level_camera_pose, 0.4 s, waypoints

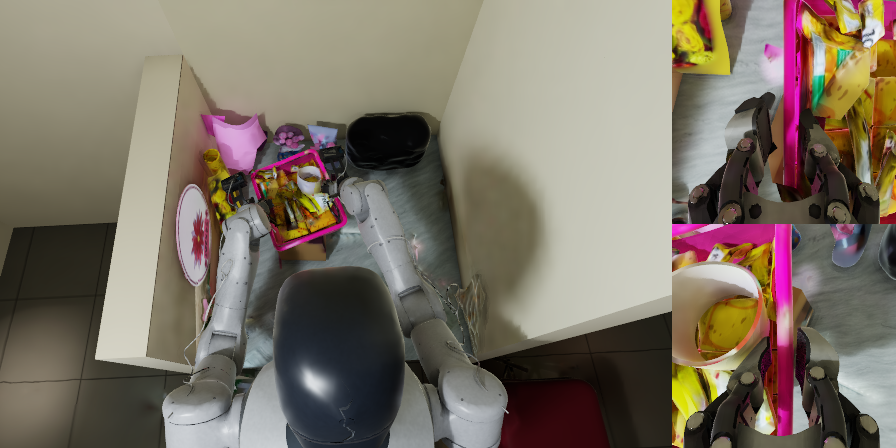R -43 1140 610, -42 72 56, 90 24 37, 22. L -248 1139 538, -5 79 61, 90 -23 37, 20. Camera 1384, -2 92 38, 100 2 0
R489785402458572556590524537022 L438785385495579561590477537020

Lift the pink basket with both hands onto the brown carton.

R494778398458568560590523537024 L438777379492576564590478537021
